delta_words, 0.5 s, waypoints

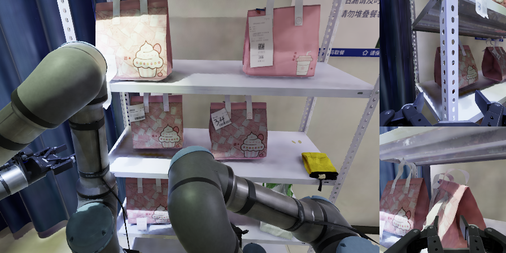R 95 795 662, -37 0 93, 93 0 37, 40. L -422 450 674, 56 0 83, 83 0 -56, 88. Camera 966, 0 47 89, 100 0 0

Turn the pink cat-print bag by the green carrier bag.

R left 31 down 20 near 12 cw 7 close 20 L right 0 tipaway 0
